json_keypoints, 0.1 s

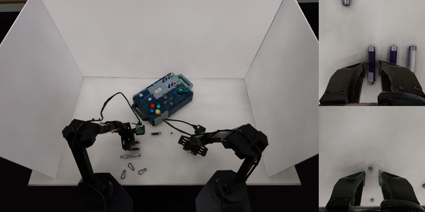R 209 -146 30, 6 11 -99, 50 86 13, 22. L 272 166 15, -4 -26 -97, -100 -7 6, 22. Camera -127 5 1078, 51 0 -86, -3 -100 -2
{"right": {"points": [201.8, -159.4, 149.2, 198.3, -163.9, 27.5, 219.1, -128.1, 32.7]}, "left": {"points": [276.7, 196.5, 130.6, 251.4, 164.0, 15.9, 293.3, 167.2, 13.5]}}

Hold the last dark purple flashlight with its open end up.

{"right": {"points": [201.6, -159.3, 149.0, 198.3, -163.9, 27.3, 219.0, -128.1, 32.6]}, "left": {"points": [277.3, 195.0, 131.9, 251.8, 162.8, 17.2, 293.8, 165.5, 14.9]}}
